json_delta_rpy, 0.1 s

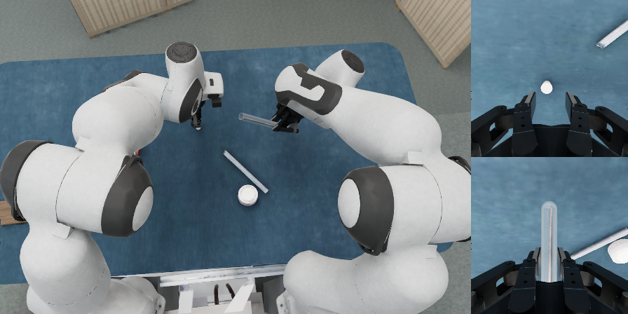R 496 -167 122, -5 43 -90, -100 -9 1, 21. L 530 74 96, -1 -2 -100, -99 -11 1, 39. Camera 15 -27 1162, 34 -1 -94, -1 -100 1

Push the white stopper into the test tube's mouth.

{"right": {"position": {"x": 0.2, "y": -1.0, "z": -0.4}, "rotation": {"roll": 0.6, "pitch": 0.1, "yaw": 0.0}, "grip": 0.00}, "left": {"position": {"x": 0.1, "y": 0.1, "z": -2.5}, "grip": 0.46}}
